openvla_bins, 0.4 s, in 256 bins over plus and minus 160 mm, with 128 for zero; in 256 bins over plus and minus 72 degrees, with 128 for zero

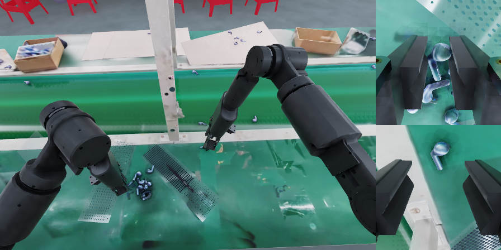R 69 52 638, -19 51 84, -22 81 -55, 39. L -202 184 576, 0 58 82, -47 -72 51, 16. Base. Camera 613, -1 -58 -81

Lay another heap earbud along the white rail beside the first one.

128 128 128 128 128 128 130 140 125 127 128 134 132 40 128 128 128
